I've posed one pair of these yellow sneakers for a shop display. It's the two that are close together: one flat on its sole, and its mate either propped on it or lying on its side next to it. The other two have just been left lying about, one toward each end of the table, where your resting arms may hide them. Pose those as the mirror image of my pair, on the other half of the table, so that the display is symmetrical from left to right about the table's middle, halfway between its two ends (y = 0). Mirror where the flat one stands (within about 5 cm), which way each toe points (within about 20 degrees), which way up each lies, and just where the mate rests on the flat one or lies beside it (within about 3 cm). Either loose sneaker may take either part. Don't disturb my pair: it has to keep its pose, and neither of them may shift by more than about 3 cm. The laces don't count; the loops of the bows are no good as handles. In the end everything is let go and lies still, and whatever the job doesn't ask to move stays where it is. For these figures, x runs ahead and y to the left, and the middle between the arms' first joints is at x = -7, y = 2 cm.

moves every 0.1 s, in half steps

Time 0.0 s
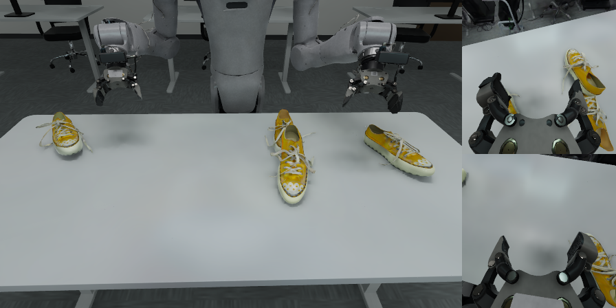C537 R416598441519560422403500476121e427584560 L593589414480556419403500524121e577587530

R470508503508496502500
R440518507518492506500
R406522508528488511500
R394522508536484513500
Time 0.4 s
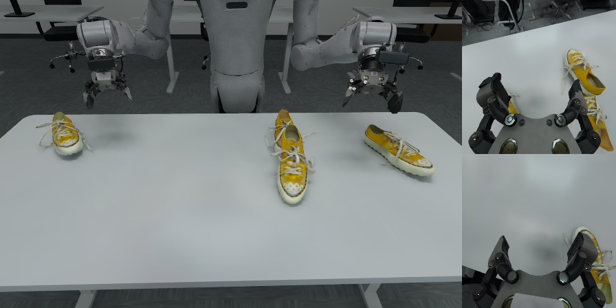C537 R407602443523569432405502470121e417583556 L593589414480556419403500524121e577587530

R386520506538484519500e349422457
R390520504538482521500e353400457
R392528512544478523500
R392528512545480525500
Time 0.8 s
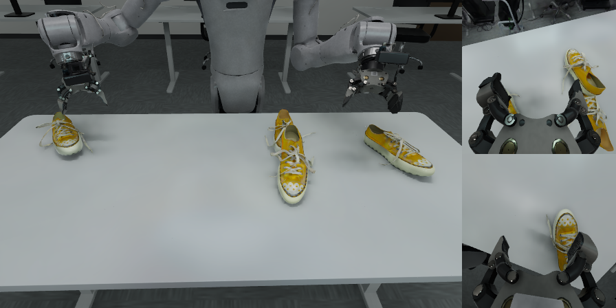C537 R386608445521588458410501457121e390567547 L593589414480556419403500524121e577587530

R392520506539482525500e413388436
R392520508536482523500e423374436
R396520512530486521500
R410516510522490518500
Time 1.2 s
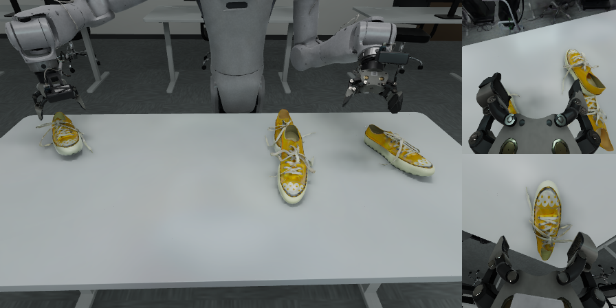C537 R366613447511598484416500446121e376546534 L593589414480556419403500524121e577587530

R450506503510496508500e481442470
R480496498e488462488
R492496502
R498502504
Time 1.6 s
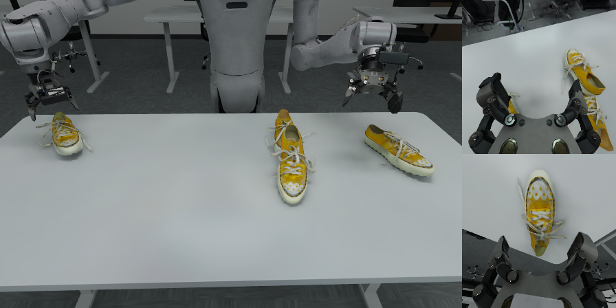C537 R360614447508599488417500444121e374539530 L593589414480556419403500524121e577587530

hold
hold
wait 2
R494526508506502504500
R488550518510502508500
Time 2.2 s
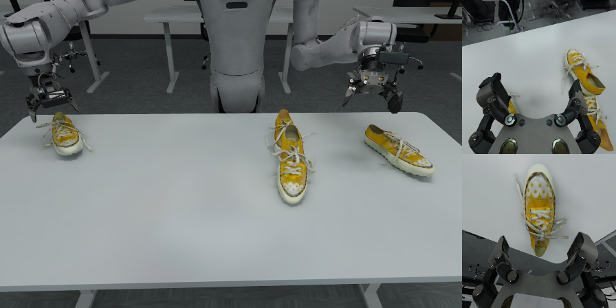C537 R360615448507599489416500445121e374539530 L593589414480556419403500524121e577587530

R490568518514502510500
R498578510516502508500e515542468
R508574500510502504500e515538470
R506562492
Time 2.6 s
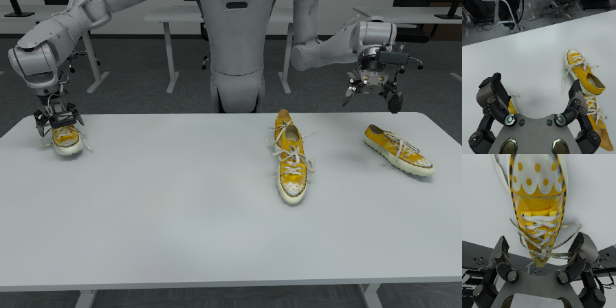C537 R358630452500600500416500446121e376546525 L593589414480556419403500524121e577587530

R506548494
R508542498
R506524498500500500460
R506510498500500500460
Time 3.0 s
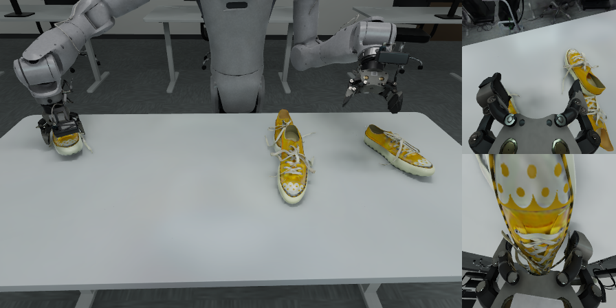C537 R358637451499600500415499447100e378551523 L593589414480556419403500524121e577587530

R504502498500498498460
R504502500500498498460
R504504500500500500460
R504502498500500500460
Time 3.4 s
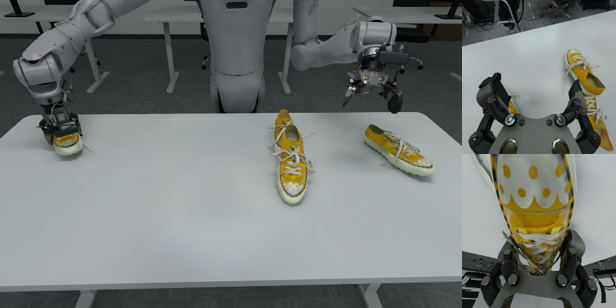C537 R358637451499600500415499447089e378551523 L593589414480556419403500524121e577587530

R504502500500500500460
R504482500
R504462500
R498434498e478442504
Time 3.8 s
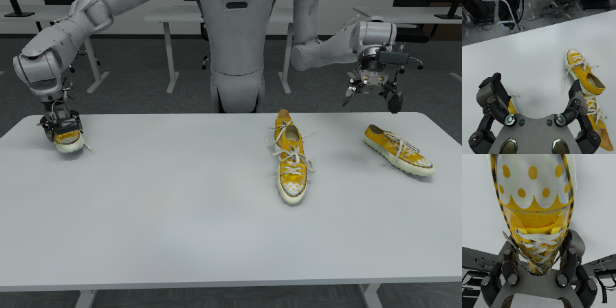C537 R359635452500600500415500447089e378549524 L593589414480556419403500524121e577587530

R494414496e474426507
R488440498
R492476498
hold
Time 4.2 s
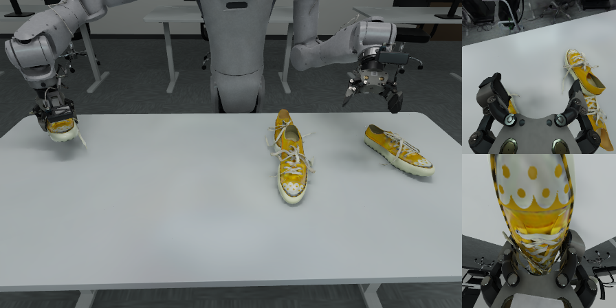C537 R358624451500600500415499447089e374540525 L593589414480556419403500524121e577587530

hold
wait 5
R536500499500502500490
R572502499500506500490
R610504500500510498490
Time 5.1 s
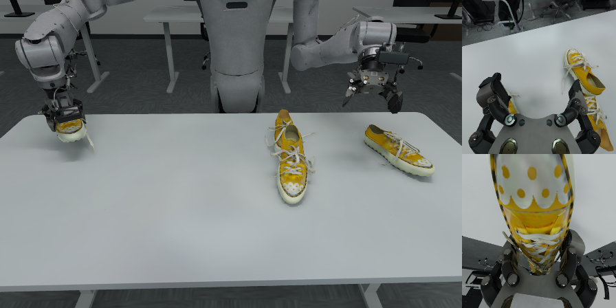C537 R368625451499600500413499451089e374539526 L593589414480556419403500524121e577587530

R626504499500516500490
R636504499500516498490
R642506499500516496490
R642506497500520498490
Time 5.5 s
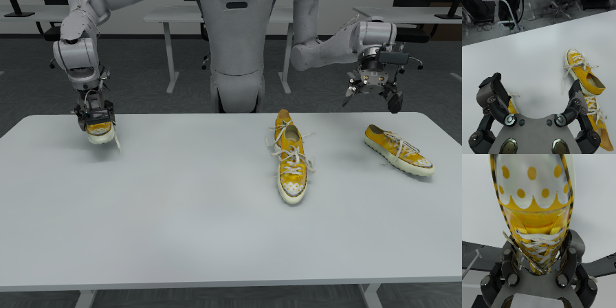C537 R390625452498600501407499462089e375544526 L593589414480556419403500524121e577587530

R646504493498520498490e523548470
R650504493498520496490e525546461
R642502493498518498490
R644502491496518496490
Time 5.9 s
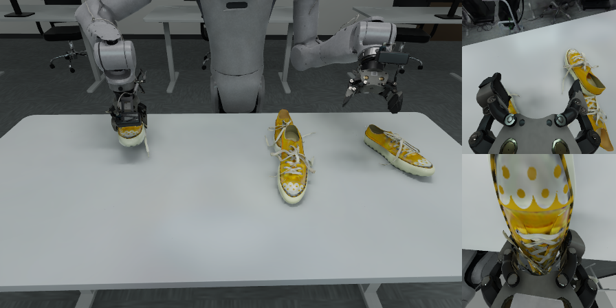C537 R420627451498600501402498482089e382555517 L593589414480556419403500524121e577587530

R648502493498516494490
R636502493498512498490e530506419
R624502491498510500490
R588522490498506498490
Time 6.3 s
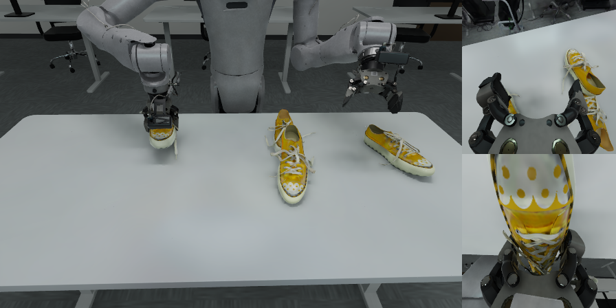C537 R443628452499600501400499493089e387558505 L593589414480556419403500524121e577587530

R556544491498502498490
R522552498e518512486
R512548504e508504490
R500524498
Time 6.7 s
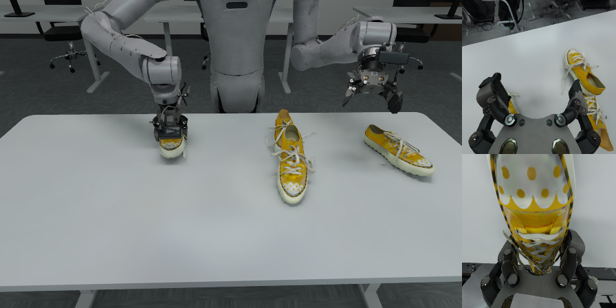C537 R450637451500600501400500494089e391561501 L593589414480556419403500524121e577587530

R502506496
R502502498
R502502498
R502502498
R502502498
R502502498
R502502498
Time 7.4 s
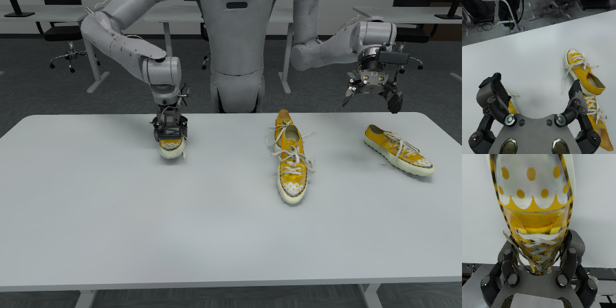C537 R450637451500600501400500494089e391561501 L593589414480556419403500524121e577587530

R502502498500500500526
R502502498500500500526
R502502498498500500522
R502502498498500500505
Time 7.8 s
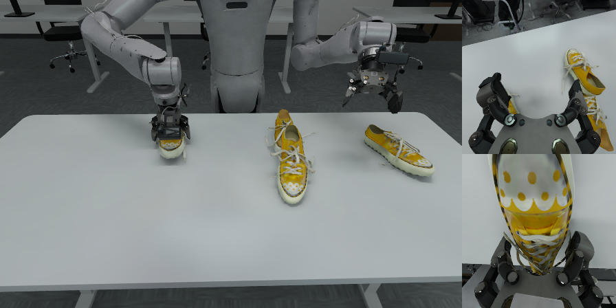C537 R450637450500600500400500494113e392561501 L593589414480556419403500524121e577587530

hold
hold
hold
R502482502
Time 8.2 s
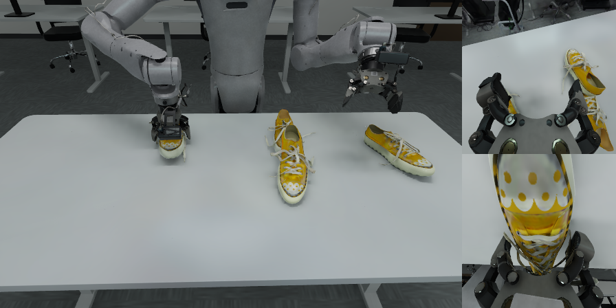C537 R450637451500600500400500494113e391560501 L593589414480556419403500524121e577587530

R502464500
R500438496
R496420494
R496406492e475438475
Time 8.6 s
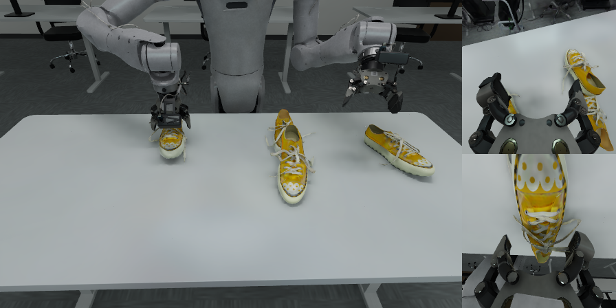C537 R451625452500600502400500494113e389556499 L593589414480556419403500524121e577587530

R496402490e473416467
R492438486
R492474486
R496496498
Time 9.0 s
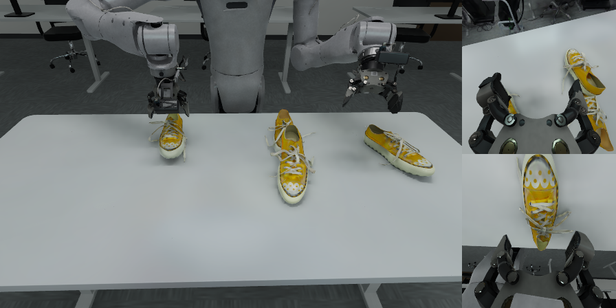C537 R450615450500600500400500494113e386547496 L593589414480556419403500524121e578587530

hold
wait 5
R470486481 L512508508506516498500
R441472461 L526516515510532496500
R407456434498504502505 L546520517514544492500e634454493
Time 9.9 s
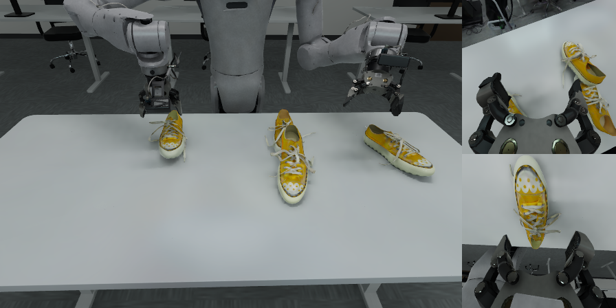C537 R443612446500600501400500492114e384543497 L595591416468559426409500540121e587584529

R392448424500504500505 L546522519518554490500e656430491
R384444418498504502505 L548528521520556486500
R382444420 L544526519518556486500
R386444420 L540520515516556484500e694260482
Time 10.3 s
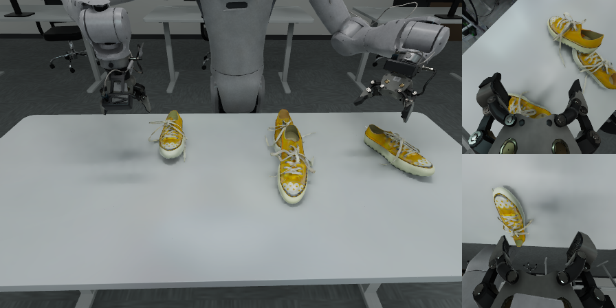C537 R421601431500600501400500492119e381533497 L601594419447568450432501573121e615565525

R384444420 L547526525516552476500
R429464451 L541532529516540482500e605232444
R447470461 L573538547511540474500e563254439
R474486479 L603532552516532480500e533262429
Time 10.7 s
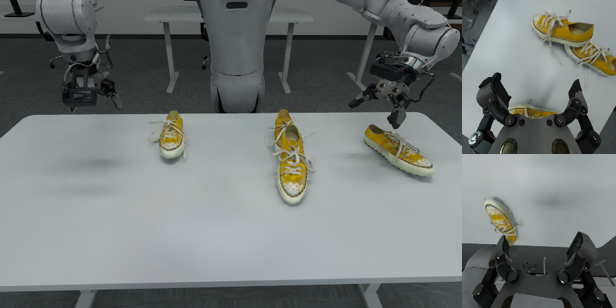C537 R407594422500600500400500494119e381526495 L592596416441573466453503588121e630539515

R457478467 L631532561517544476500e489244378
R474486479 L662534573517558470500e465262363
R486490486 L704530582517572458500e447284357
L738520587513586446500e435300357
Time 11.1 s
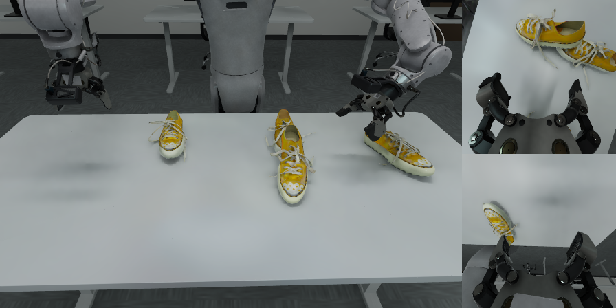C537 R402592419499600500400499494119e382524494 L583603416435572477468502595121e630530504

Re500478498 L764504593511598436500e423316362
Re500474498 L772486592509608430500e419336372
R494496498 L762476595509616428500e418360388
L746462591507618428500e426382412
